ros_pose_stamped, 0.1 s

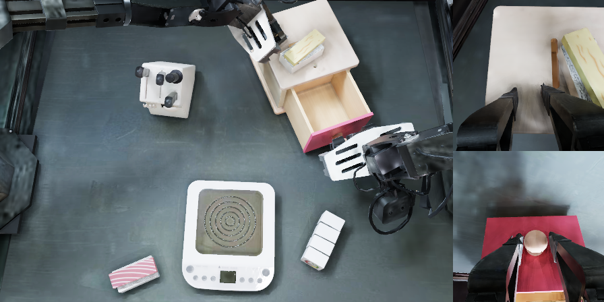R 66 -183 60, 39 16 -91, -37 93 1, 24. L 253 -69 123, 30 -65 -70, -90 -43 1, 23. Camera -209 11 777, 34 1 -94, 1 -100 -1
right_pose: {position: {x: 0.0656, y: -0.1833, z: 0.0600}, orientation: {x: -0.183, y: 0.959, z: 0.046, w: 0.210}}
right_gripper: {position: 0.0238}
left_pose: {position: {x: 0.2531, y: -0.0695, z: 0.1233}, orientation: {x: 0.781, y: -0.491, z: 0.325, w: 0.210}}
left_gripper: {position: 0.0230}

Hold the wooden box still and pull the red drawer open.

right_pose: {position: {x: 0.0576, y: -0.1864, z: 0.0630}, orientation: {x: -0.181, y: 0.959, z: 0.050, w: 0.213}}
right_gripper: {position: 0.0000}
left_pose: {position: {x: 0.2559, y: -0.0666, z: 0.1165}, orientation: {x: 0.784, y: -0.492, z: 0.319, w: 0.203}}
left_gripper: {position: 0.0223}
